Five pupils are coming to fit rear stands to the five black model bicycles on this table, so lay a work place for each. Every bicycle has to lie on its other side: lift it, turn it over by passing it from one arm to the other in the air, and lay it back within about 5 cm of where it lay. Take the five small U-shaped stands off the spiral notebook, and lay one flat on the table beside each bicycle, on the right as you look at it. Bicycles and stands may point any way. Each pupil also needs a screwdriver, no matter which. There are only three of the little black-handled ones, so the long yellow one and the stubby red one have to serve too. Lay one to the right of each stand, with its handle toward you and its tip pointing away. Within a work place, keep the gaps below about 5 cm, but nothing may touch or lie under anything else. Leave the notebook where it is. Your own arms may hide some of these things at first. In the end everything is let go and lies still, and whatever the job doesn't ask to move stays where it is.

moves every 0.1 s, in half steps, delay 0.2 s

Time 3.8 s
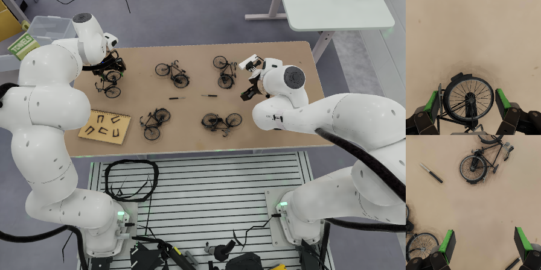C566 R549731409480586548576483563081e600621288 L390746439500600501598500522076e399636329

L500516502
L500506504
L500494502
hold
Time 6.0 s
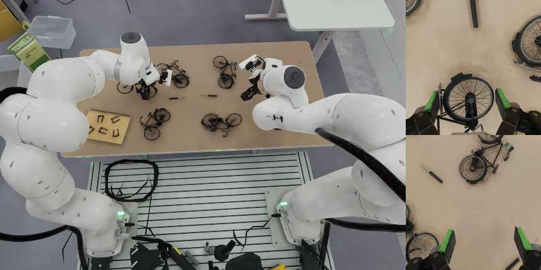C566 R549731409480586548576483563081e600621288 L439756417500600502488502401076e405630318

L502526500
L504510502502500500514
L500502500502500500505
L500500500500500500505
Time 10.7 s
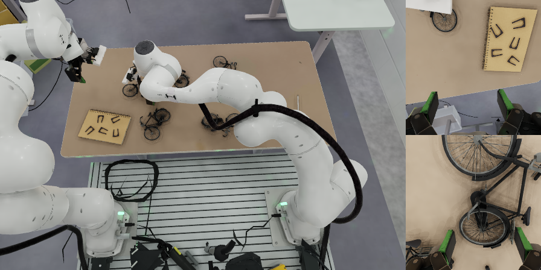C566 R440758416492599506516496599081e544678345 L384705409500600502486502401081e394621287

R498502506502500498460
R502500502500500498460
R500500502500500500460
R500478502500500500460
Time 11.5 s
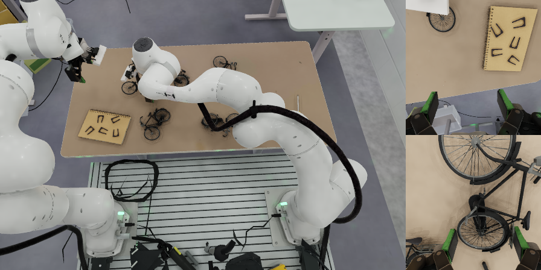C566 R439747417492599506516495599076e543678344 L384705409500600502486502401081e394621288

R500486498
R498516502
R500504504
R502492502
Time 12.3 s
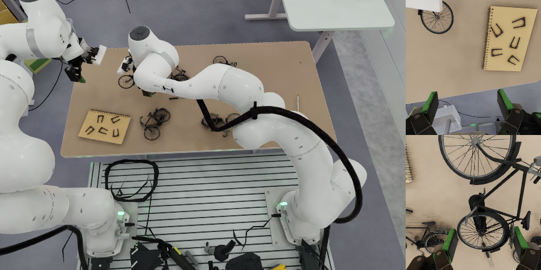C566 R440743417492600506515495599076e543677343 L384705409500600502486502401081e394621288

hold
hold
R496476502495506510490 L524508505511474487460
R494452502489510517490 L547518511520446475460
R496438502474522536490 L556524509524428461460
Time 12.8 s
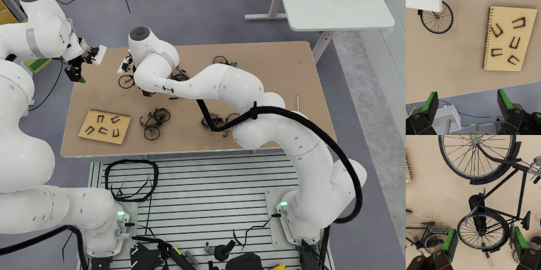C566 R439741417490599506517496598076e545675344 L386705410502600504495505400079e394620286

R494444500463532550490 L552520507523420453460
R496460502457532553490 L542514509517420445460
R496468494453530549490 L538514504514422443464
R489468491447526547490 L536510508508426436472
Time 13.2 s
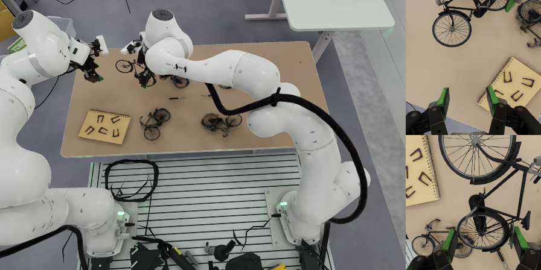C566 R437728418454587485535533587076e558667350 L397710413529591530561507421040e394620278

R490468495445524547490 L536510506504428432481
R494468500443520545490 L532508508498434428489
R492468500441518542490 L532508508495438426500
R490464495437514542490 L533506510491446419500
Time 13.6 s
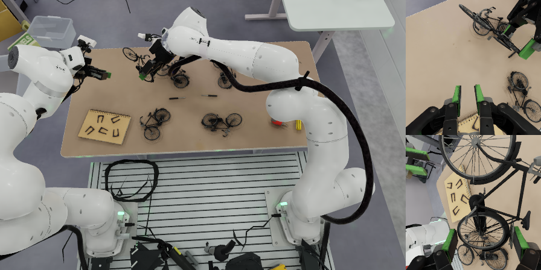C566 R436721418425557466531576557076e570668358 L403712414549571551587466463016e392621274

R490462497437510542490 L531508510489450417500
R494456502436504538490 L533510514483458413500
R492450502436500538490 L537510516481462411500
R490442503444496533490 L544512527477472410500
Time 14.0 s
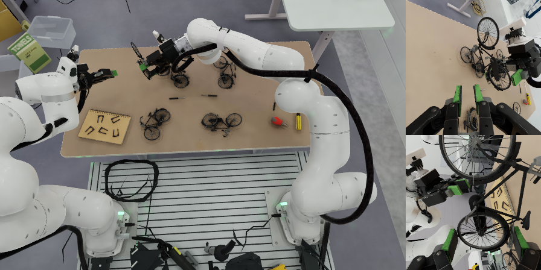C566 R435713418412513454508599512076e575680365 L411713416564540565554416499016e390621280

R490444505452496527490 L552516533478478408500
R492462504475496513490 L550514541485488443500
R494488502496500504490 L541514545495494478500
R498498498 L524494528498498494500
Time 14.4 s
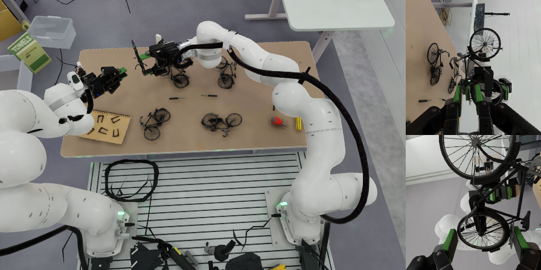C566 R434705419413486453492599485076e575689368 L420717422570515570506401515016e390621291

L504500506
L490504495
L498500496
hold
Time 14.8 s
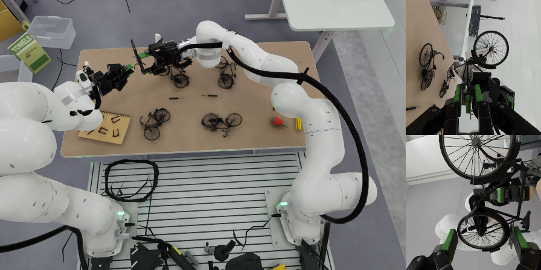C566 R433705419413487453493599486076e575690367 L423716426569513571503401516016e392622297

hold
hold
hold
hold
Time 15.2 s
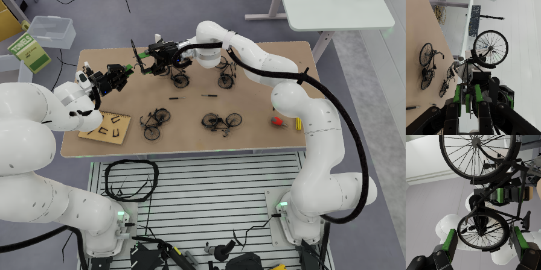C566 R433705419413487453493599486076e575690368 L423716425569513571503401516016e393622297

hold
L515504515
L532506528
L540510539
L534510536
L518506525
L513504517
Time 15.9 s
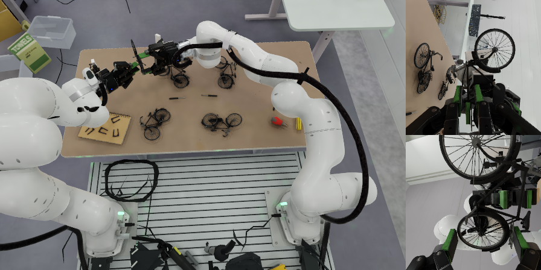C566 R433704419413487453493599486076e575689368 L430717431570513571503401516016e395623301

L507504510498500500484
L504502508498500500484
L502502506500500500486
L502502504500500500495
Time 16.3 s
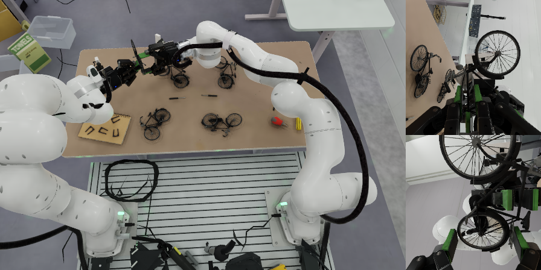C566 R433705419413487453493599486076e575689368 L432718433569514571503401516005e396624304

L502502502
hold
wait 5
R498498498500500500514
R498498500500500500506
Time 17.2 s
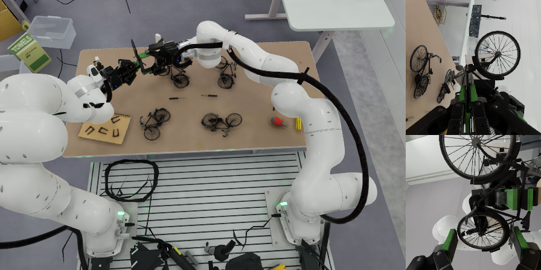C566 R433705419413487453493599486076e575689368 L432718433569514571503401516003e396624304

R500498500500500500506
hold
R525506518
R546510527
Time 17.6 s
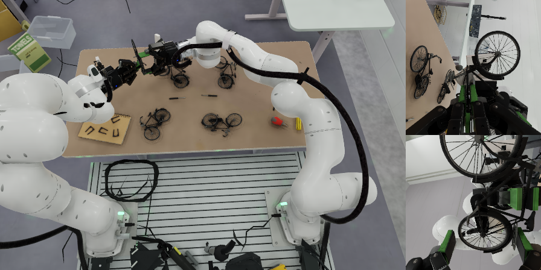C566 R433704418413487453493599486082e576689368 L432718434569514571503401516003e396624304

R584510543504500494500 L476506493500500504497
R603508550509502489500 L453512487501498510497
R615496557515504479500 L415528489504494540497
R613494555520504475500 L398542494506492566497
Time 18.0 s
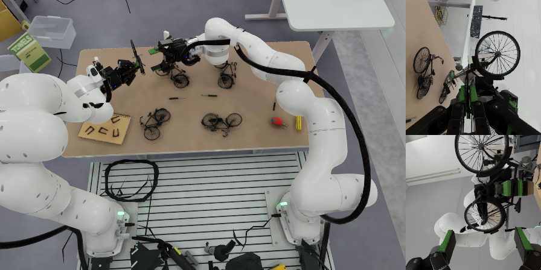C566 R448706428412492454496599489082e583686369 L427720433568516571507402516003e396623303

R611490557524506469500 L408538500503494582497
R609490557526506466500 L424536501501500588497
R611486557524506465500 L432536504492506592497
R611482557522504469500 L432534506488510589497
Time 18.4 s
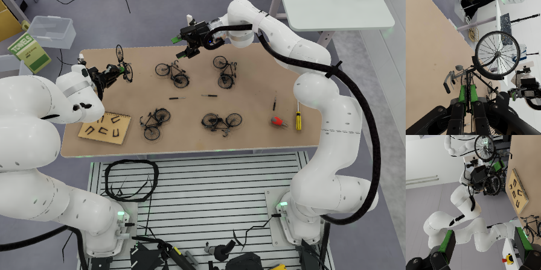C566 R472704441411518459518598506082e594674367 L406729432546548574561422513003e395623300

R607486557517502477500 L424548505483516587497
R603486556513502481500 L424558503479518579497
R556494532507500490500 L452538505485510547497
R533496518502500494500 L464536504490506529497
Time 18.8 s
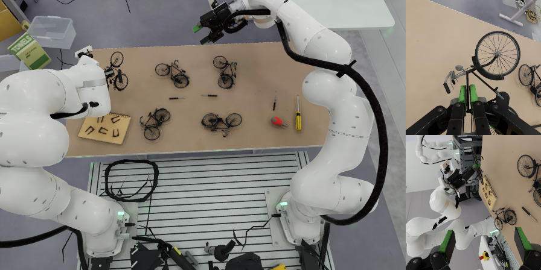C566 R495699453415540466536592518082e598668365 L390738432512576564597477509003e399624305

R527502518502500496500 L460550500488512531497
R529496520 L468562500488506525497
R514496507 L488550505493502512497
R494504500 L504524506
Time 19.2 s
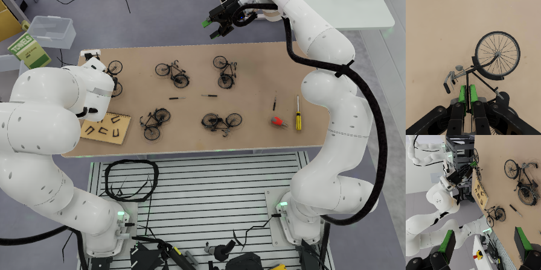C566 R502698456416543467538590520082e598669366 L382750432499583556600499504003e402628314

R496504502 L500522502
R504502504 L496512502502500500514
R504502502 L500502504502500500513
L500498502500500500512
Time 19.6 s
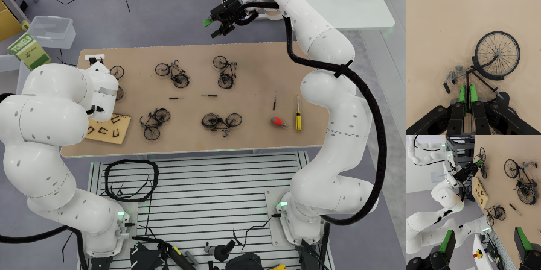C566 R502698456416543467538590520082e598670366 L383753433499582557600499504008e403630318

hold
hold
hold
hold
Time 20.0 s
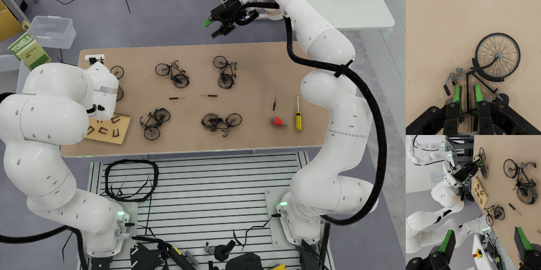C566 R502698456416543467538590520082e598670366 L382753433498582557600499504016e403629318

hold
L500490492
L501478484
L503458480
L501468486500498500500
L503466488
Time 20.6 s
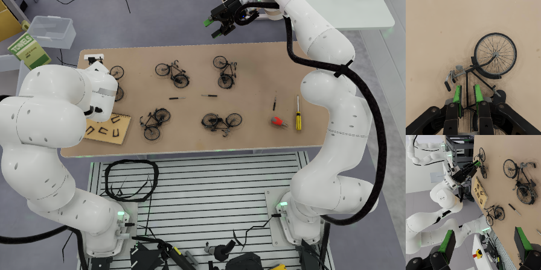C566 R502698456416543467538590520082e598670366 L383748431499582557600499503016e402628314

L502478494498498500500
L516472501496496498540
L524480501496494496540
L540486496494492496540
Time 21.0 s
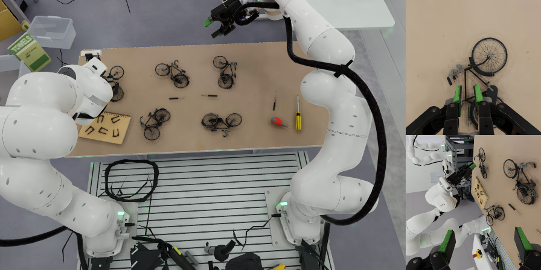C566 R502698456416543467538590520082e598670366 L385742430498583556600498506022e399624306

L550484495492494494540
L551478493492490496540
L584476503485478489538
L568490502487478491530
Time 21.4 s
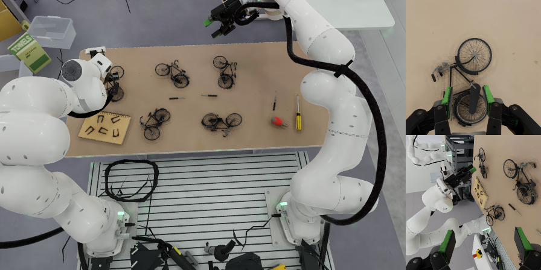C566 R502698456416543467538590520082e598670366 L395738429499586551599493513055e398623303

L601492512483474489522
L617500515473456482514
L645502521463446478506
L649502527463442482500
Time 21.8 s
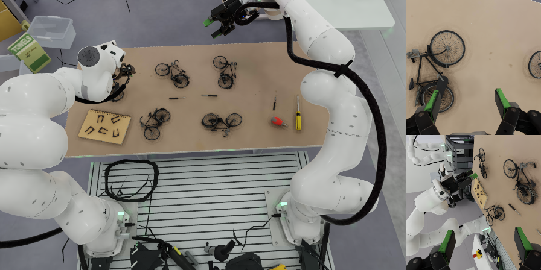C566 R502698456416543467538590520082e598670366 L413737429499592539592486536082e402624304

L635506526463440486500
L635502522467446490500
L639500525470454494500
L633510522478464499500
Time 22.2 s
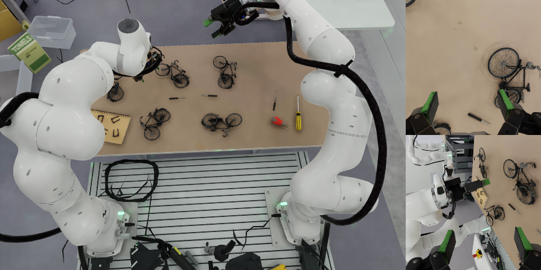C566 R502698456416543467538590520082e598670366 L448738433500599510563492577081e420634317

L629514524484474499500
L587524519492486500500
L547530513496494500500
L512520507
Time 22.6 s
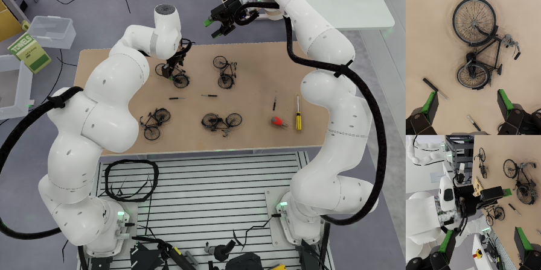C566 R502698456416543467538590520082e598670366 L471741436500600500551500586081e431643325

L504504504
hold
hold
L498504500
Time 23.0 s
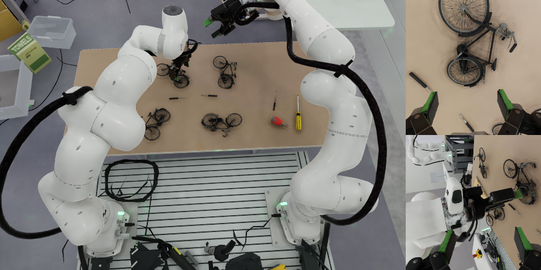C566 R502698456416543467538590520082e598670366 L472743437500600500550500587081e433647328

hold
hold
L502524502
L504548500
L502562500
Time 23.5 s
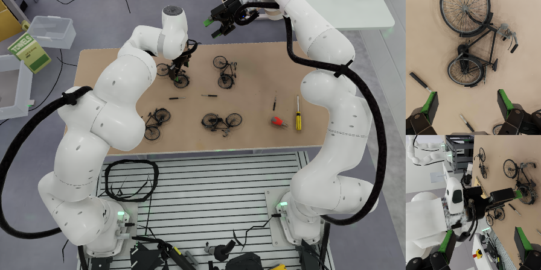C566 R502698456416543467538590520082e598670366 L472746436500600500549500587081e434648328

L502556502
L498536498
L496528494
L496522494
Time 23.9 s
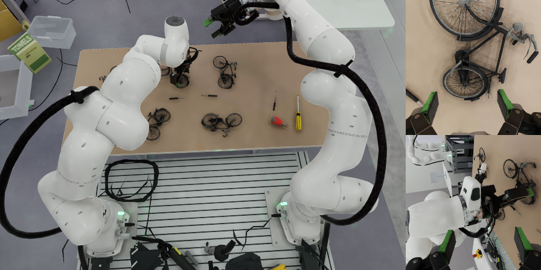C566 R502698456416543467538590520082e598670366 L472756436500600500549500587081e435650330

L498518496
L498512500
L500510504
L500506506500498500460
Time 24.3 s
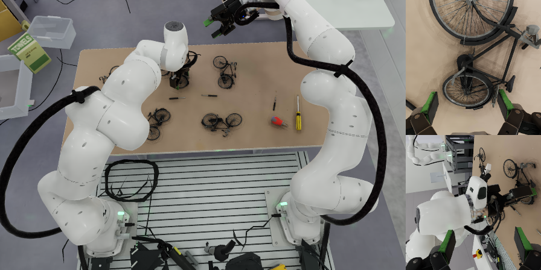C566 R502698456416543467538590520082e598670366 L471760435500600500549500587081e436651330

L502502506500498500460
L502500502500500500460
L502502500500500500460
L500478500500500500460
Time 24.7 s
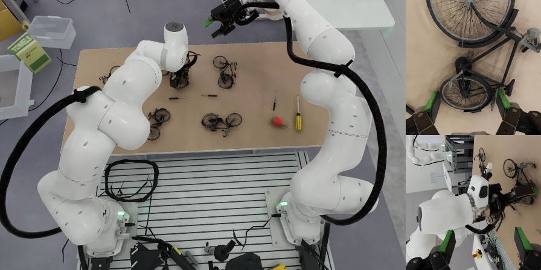C566 R502698456416543467538590520082e598670366 L471760436500600500549500587077e436651330

L500454500500500500460
L500416500
L498400498
L498440498
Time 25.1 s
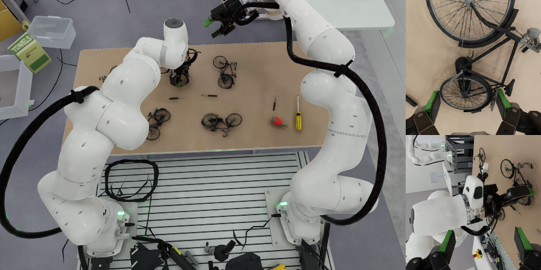C566 R502698456416543467538590520082e598670366 L472749437500600500549500587077e434649329

L498486498
L498514500
L502504502
L502494500
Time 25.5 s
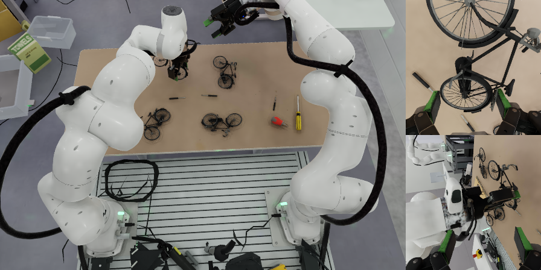C566 R502698456416543467538590520082e598670366 L471745436499600500549500587076e433646327

hold
hold
hold
hold
